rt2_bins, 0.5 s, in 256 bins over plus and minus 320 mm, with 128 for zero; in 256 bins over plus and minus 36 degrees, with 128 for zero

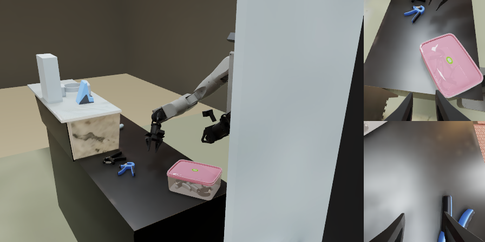R 608 -177 140, 43 46 -77, 90 -23 36, 44. L 581 299 376, 13 -75 -64, -99 -17 0, 26. Base. Head 0 55. Camera 1363 1347 937, -50 -80 -34, -85 53 0

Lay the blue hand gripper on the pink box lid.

0 152 103 116 137 192 114 118 128 128 128 128 128 128 181 128 128 128 128 128
